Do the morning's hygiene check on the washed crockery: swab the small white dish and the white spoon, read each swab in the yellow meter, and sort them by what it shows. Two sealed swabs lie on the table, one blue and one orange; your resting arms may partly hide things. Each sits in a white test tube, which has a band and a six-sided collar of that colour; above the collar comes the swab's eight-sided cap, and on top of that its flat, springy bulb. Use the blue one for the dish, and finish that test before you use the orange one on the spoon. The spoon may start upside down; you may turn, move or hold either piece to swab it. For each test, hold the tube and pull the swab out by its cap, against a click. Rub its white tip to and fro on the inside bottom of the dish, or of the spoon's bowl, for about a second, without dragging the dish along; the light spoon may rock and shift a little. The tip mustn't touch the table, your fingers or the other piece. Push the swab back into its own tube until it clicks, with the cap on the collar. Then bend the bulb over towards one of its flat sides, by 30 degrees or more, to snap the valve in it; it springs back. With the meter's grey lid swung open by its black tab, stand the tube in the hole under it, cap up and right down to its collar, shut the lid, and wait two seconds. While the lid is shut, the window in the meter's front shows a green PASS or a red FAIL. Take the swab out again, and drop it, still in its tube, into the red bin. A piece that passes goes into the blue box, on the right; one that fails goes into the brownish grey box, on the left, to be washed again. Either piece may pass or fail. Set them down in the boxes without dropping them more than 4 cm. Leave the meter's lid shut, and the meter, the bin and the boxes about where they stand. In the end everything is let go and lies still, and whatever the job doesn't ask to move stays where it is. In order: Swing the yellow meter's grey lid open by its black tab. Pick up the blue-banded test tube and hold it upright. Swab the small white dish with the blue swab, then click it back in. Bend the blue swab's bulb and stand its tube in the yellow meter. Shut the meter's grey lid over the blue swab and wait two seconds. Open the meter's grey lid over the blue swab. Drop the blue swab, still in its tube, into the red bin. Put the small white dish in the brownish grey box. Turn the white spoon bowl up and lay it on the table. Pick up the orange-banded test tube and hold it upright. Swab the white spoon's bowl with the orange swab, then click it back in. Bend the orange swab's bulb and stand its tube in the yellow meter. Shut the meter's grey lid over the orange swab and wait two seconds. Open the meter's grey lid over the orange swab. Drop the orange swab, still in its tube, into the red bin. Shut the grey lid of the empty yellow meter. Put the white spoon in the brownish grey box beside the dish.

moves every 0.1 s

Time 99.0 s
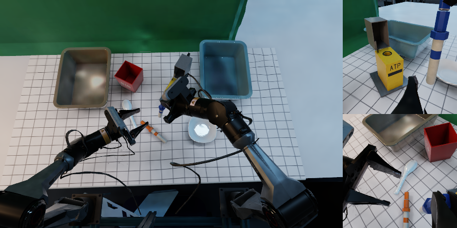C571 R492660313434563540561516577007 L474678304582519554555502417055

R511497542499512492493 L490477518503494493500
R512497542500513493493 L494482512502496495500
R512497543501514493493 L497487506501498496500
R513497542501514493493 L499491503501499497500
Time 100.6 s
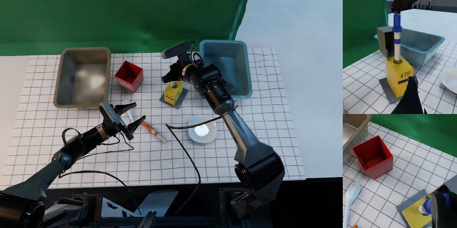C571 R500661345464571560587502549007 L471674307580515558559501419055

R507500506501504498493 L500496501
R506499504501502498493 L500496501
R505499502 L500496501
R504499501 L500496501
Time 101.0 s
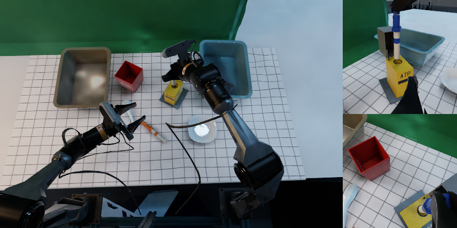C571 R501661346465571561588502548007 L471674307580515558559501419055

R504500501 L500496501
R505500501 L500496501
R505500501 L500497501
R504500501 L500498500
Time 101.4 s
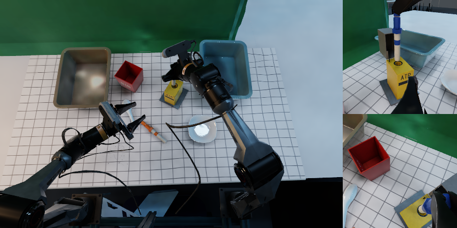C571 R501661346465571561588502548007 L471673307580514559559501419055

R504500501
R504500501
R505500501
R504500501
R504499501
R504500501
R504500501
R504500501
R504500501
R504500501
R503499501
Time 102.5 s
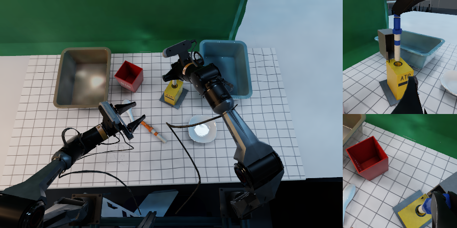C571 R502661346466571562588501547007 L471673307580514559559501419055

R502499500
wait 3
R501500498500501501493
R503500497500500503493
R502503497
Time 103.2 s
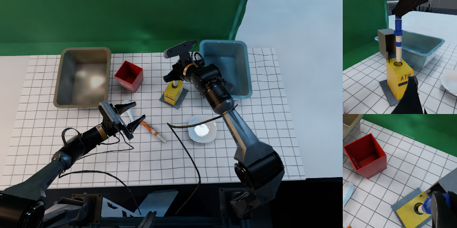C571 R503663346467572561588501547007 L471673307580514559559501419055

R501502499
R498501499502500503493
R497501499502500502493
R498500499502500502493
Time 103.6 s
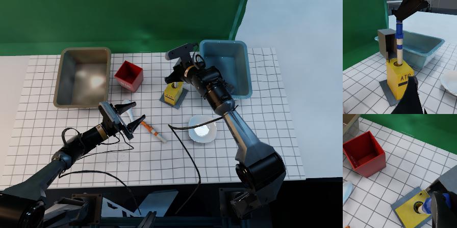C571 R503665346467572561589501546007 L471673307580514559559501419055

R497502499
R497505499
R497508499
R497511499
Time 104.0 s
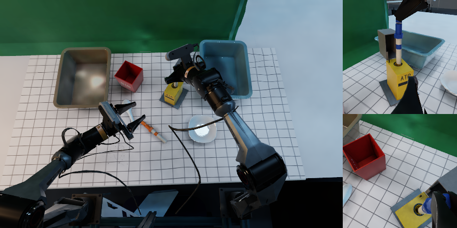C571 R503665346466570563589501546007 L471673307580514559559501419055

R497513498
R497516498
R498519498
R497521498
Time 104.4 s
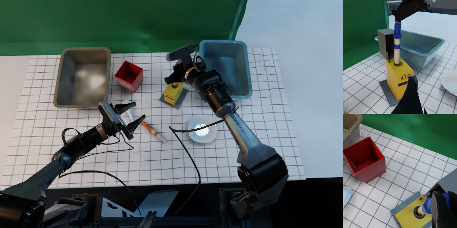C571 R503664347465568565589501546007 L471673307580514559559501419055

R498524497496499500493
R498524496496499499493
R499527496495499499493
R500500500500500500493
